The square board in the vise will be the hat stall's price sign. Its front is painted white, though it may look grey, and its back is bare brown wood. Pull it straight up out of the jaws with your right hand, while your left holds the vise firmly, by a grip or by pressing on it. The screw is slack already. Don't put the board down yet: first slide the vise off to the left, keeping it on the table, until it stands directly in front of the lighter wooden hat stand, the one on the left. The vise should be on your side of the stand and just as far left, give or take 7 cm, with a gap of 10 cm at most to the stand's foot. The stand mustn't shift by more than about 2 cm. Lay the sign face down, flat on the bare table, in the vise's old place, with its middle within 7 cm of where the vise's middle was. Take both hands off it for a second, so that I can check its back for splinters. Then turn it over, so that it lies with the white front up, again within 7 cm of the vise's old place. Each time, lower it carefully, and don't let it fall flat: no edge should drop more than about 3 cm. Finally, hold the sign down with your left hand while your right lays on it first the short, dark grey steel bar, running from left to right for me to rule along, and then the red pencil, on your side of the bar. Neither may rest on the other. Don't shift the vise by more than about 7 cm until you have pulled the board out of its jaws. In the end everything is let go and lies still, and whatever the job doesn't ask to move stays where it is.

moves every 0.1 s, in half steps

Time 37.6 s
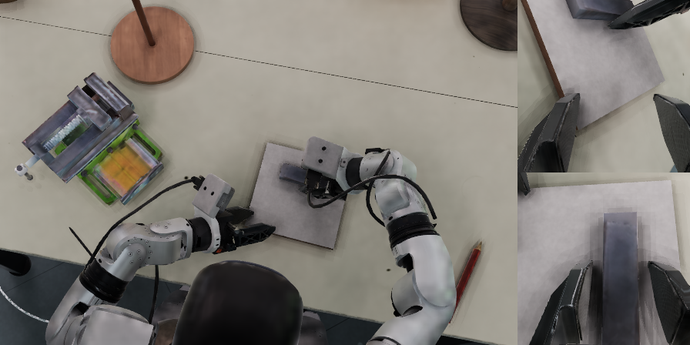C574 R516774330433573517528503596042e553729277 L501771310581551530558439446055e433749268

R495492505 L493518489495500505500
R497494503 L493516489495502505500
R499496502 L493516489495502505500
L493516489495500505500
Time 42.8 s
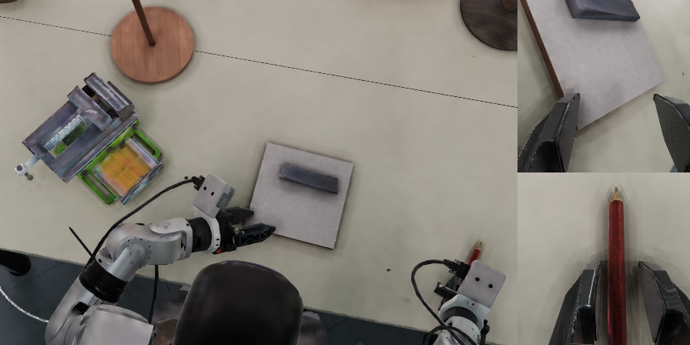C574 R581777289534569564588501452020e564724219 L501771310581551530558439446055e433749268

R499502502501500502473 L493518489495500505500
R496502501501500502490 L493518489493500506500
R498502501501500502490 L493516489495500505500
R498502501501500502490 L493518489493500506500
R496502501 L493518489496500507500
L495518489493502506500
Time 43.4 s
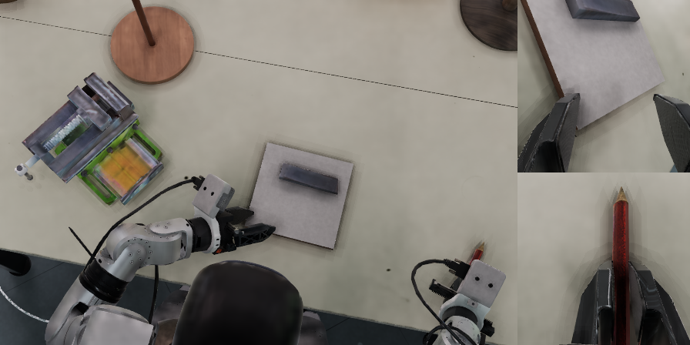C574 R581777290534569564588501452011e564724219 L501771310581550530558439446055e433749268

L493518489495500505500
L493518489493500506500
L493516489495500505500
L493518489493502506500
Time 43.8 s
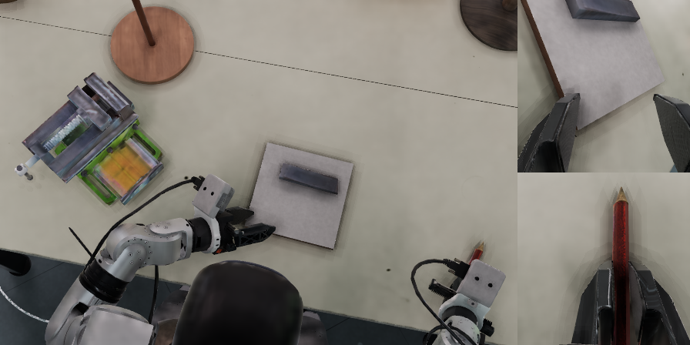C574 R581777290534569564588501452011e564724219 L501771310581550530558439446055e433749268

L493518489496502507500
L493518489493502506500
L493518489495500505500
L493516489495500505500
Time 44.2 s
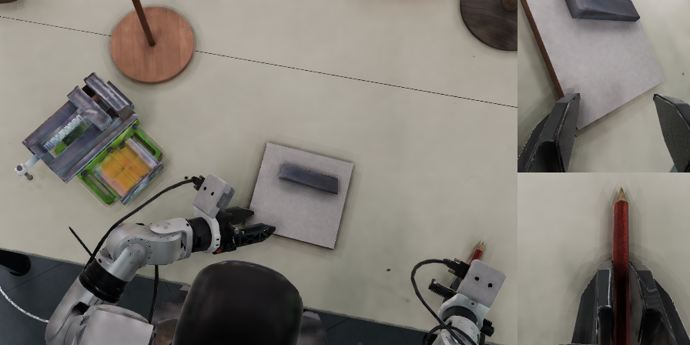C574 R581777290534569564588501452011e564724219 L501771310581550530558439446055e433749268

R496488501500494500490 L493516489495500505500
R495474503500488500490 L493518489494500508500
R480446511500474500490 L493518489496500507500
R469422523502464499490 L493518489496500507500
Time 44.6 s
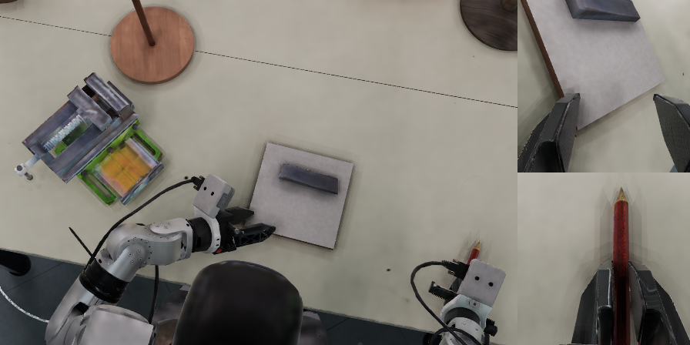C574 R579772290527571565592500461011e566719219 L501771310581551530558439446055e433749268

R436432539504442499490 L494516491495500505500
R412452552504426501490 L493516489495500505500
R395474558504416501490 L493516489495500505500
R386488554502412499490 L493516489495500505500
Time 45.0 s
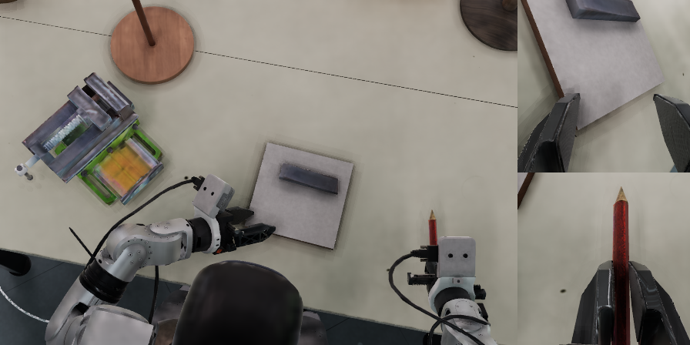C574 R562763300494568573600502506011e569712225 L501771310581550531558439446055e433749268

R382500547499412498490 L493516489495502505500
R384512538495414497490 L493516489493502506500
R386518531493416496490 L493518489493502506500
R389524527488416495490 L493518489493500506500
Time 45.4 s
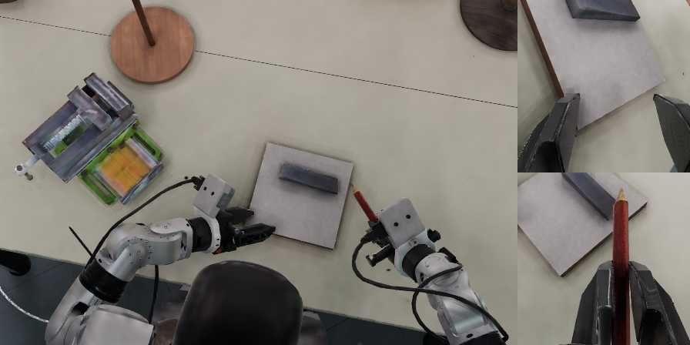C574 R539761310455565561582502558011e571719240 L501771310581551530558440446055e433749268

R394522529490414492490 L493518489495500505500
R397518535492414492490 L493518489495500505500
R408524534494420491490 L493518489495500505500
R418528534496426491490 L493518489493500506500
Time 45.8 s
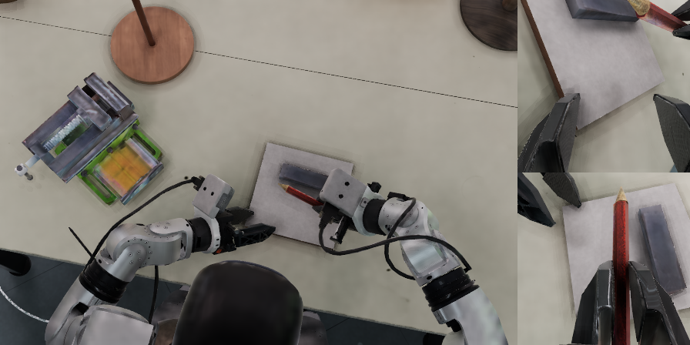C574 R517763316431567528541504591011e566727260 L501771310581550530558439446055e433749267

R449550526498454492490 L493516489493500506500
R474568521500482494490 L493516489493500506500
R497554513 L493518489496502507500
R501530512 L495518489496502507500
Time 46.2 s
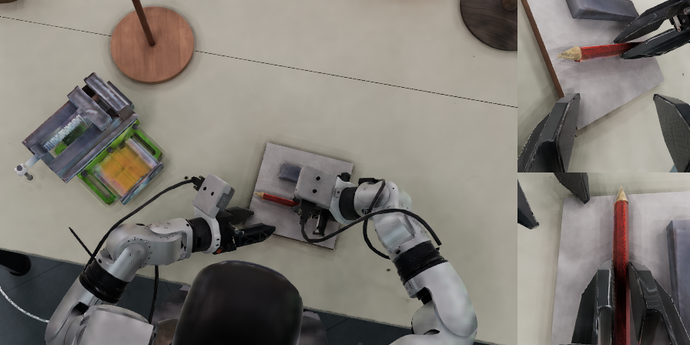C574 R512773318429568516527506596011e559731268 L501771310581551530558439446055e433749268

R505508511506500498490 L495518489495502505500
R500500508 L493516489495500505500
R502500506503500497520 L494516491495500505500
R503500505501500498520 L494516491495500505500
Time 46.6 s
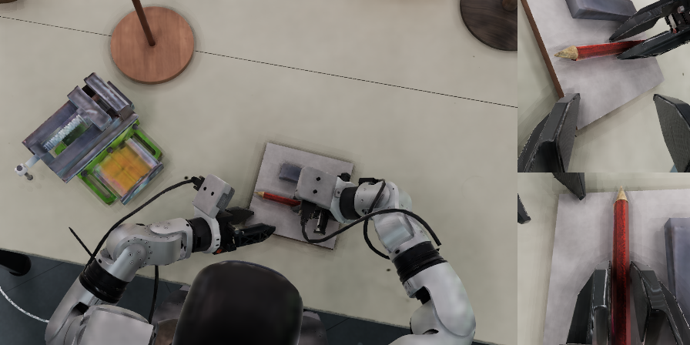C574 R511774318429568517526504596021e559732268 L501771310581550530558439446055e433749268

R502498506502500499515 L493518489493502506500
R504498507 L493516489495502505500
R504498507 L493518489495500505500
R504498507 L493518489495500505500
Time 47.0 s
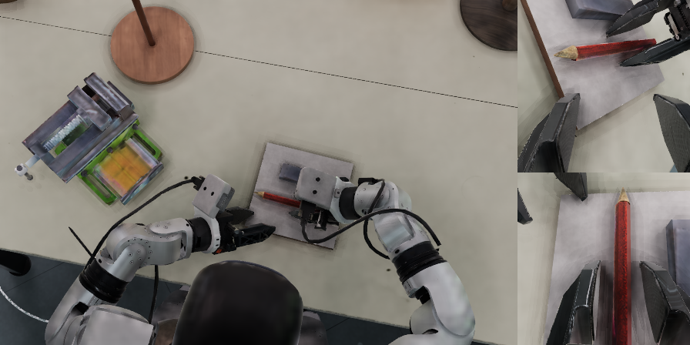C574 R511774318428568516526504597029e559732268 L501771310581550530558439446055e433749268

R504498507 L494516491495500505500
R503498505 L493516489494500508500
R503498505 L494516491494500508500
R503498505 L493518489496500507500
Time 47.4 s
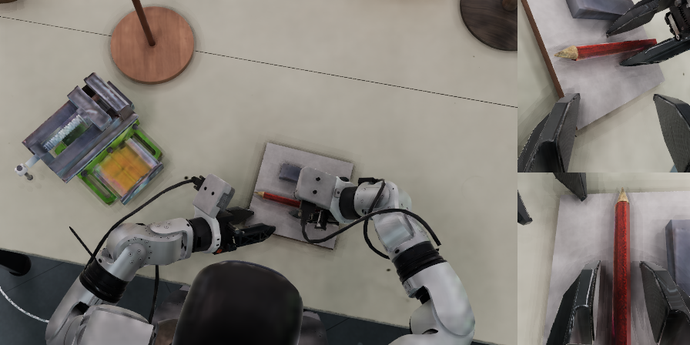C574 R511774318428568516526504597029e559732268 L501771310581551530559440446055e433749268

R503498505 L493518489495502505500
R503498505 L493516489495502505500
R503498505 L493518489495502505500
R503498505 L493518489495500505500
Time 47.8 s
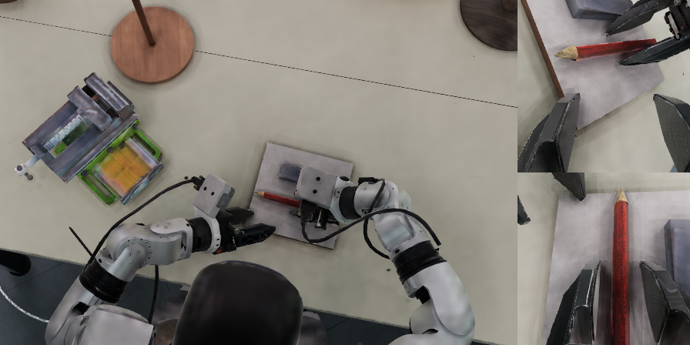C574 R511774319429568517526504596029e559732268 L501771310581551530558440446055e433749268

R503498503 L493518489495500505500
L494516491493500506500
L494516491495500505500
L493518489493500506500
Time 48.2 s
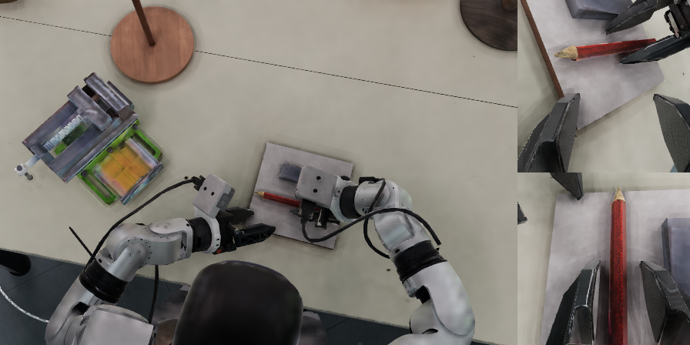C574 R512774319429568517527503596030e559732268 L501771310581551530558440446055e433749268

L493518489495500505500
L493516489495500505500
R502488499 L493516489495500505500
R504478499 L493516489495500505500
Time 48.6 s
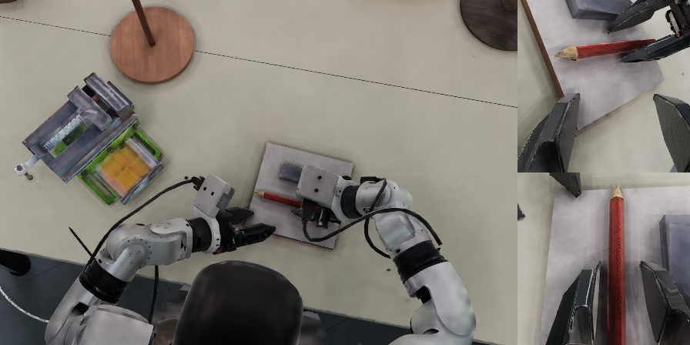C574 R513774319430569518528503596030e560731268 L501771310581550530558439446055e433749268

R511450493 L494508491495500505500
R514428490 L494500493495500505500
R541424473502496506525 L487476497501502502500
R564432461500496506525 L483450505505502497500
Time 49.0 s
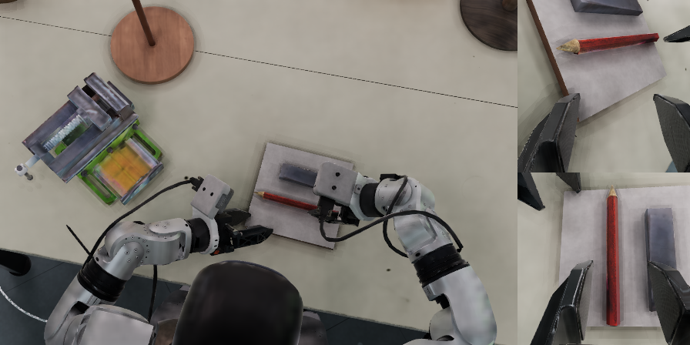C574 R521764317432571519529502596047e565725265 L499770309579554529560441446055e432748268

R579442453500496506535 L459430517519502487521
R576448451500494508523 L438422524532504479521
R555460465502494508519 L440436524530504482518
R535468476504496507509 L459448525527502485508
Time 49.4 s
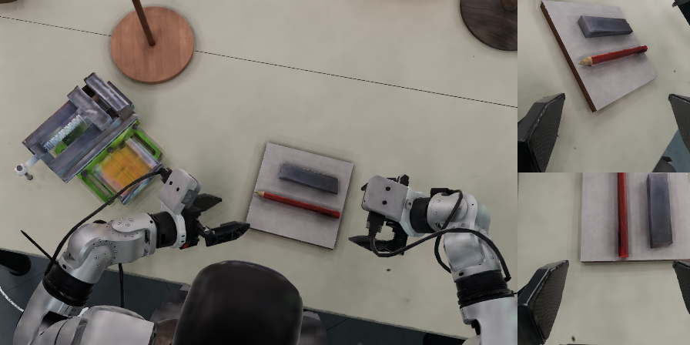C574 R535757310432571519529503596080e570719256 L489761312583544533555444437080e424743265

R512480489502496508505 L484464517518500489500
R502488493502498506500 L492480510511500493500
R496494499502498506500 L500486506505500497500
R494494500 L500490506
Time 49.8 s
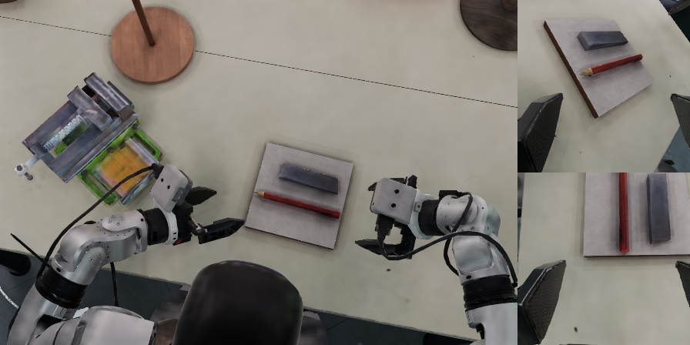C574 R537756309431570519528502596082e571718255 L487759313585540535553446434081e423742264

R496496499 L497490505
R495496497 L499490504
R495498497 L499494504
R498498499 L501496502
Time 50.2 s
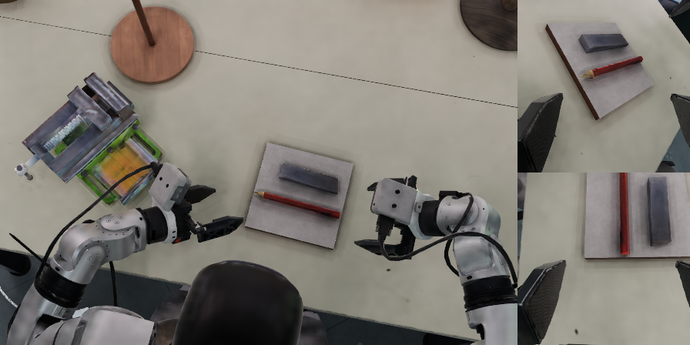C574 R536755309430569519528503596082e571718254 L487758313585540535553446434081e423742264

hold
hold
hold
hold
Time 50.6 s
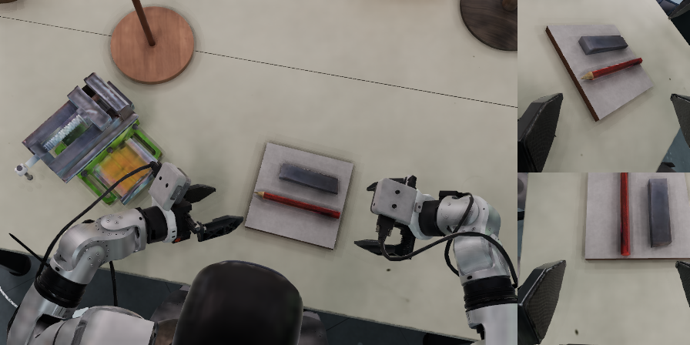C574 R536755309429568518528503596082e571718254 L487758314585539535553446434081e423742264

hold
hold
hold
hold
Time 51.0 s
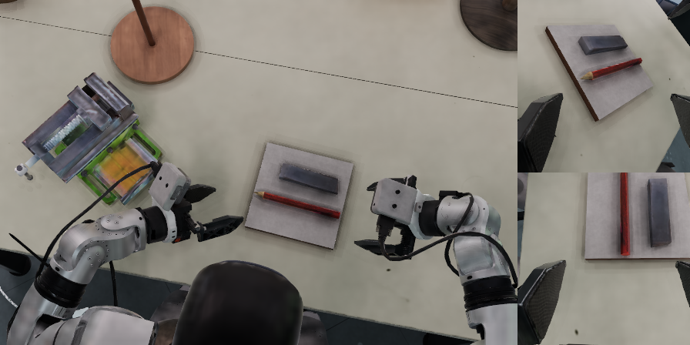C574 R536755309429568519528503596082e571718254 L487758314585539535552446434081e423742264

hold
hold
hold
hold
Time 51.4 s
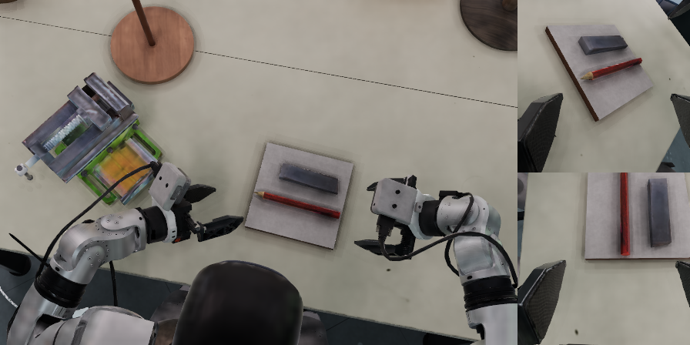C574 R536755309429568519528503596082e571718254 L487758314585539535553446434081e423742264

hold
hold
hold
hold
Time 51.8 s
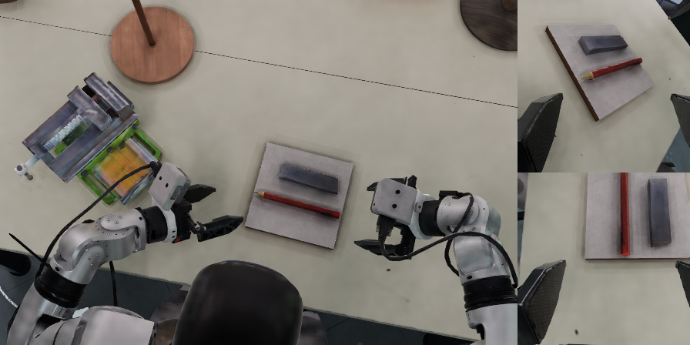C574 R536755309429568519528503596082e571718254 L487758314585539535553446434081e423742264

done
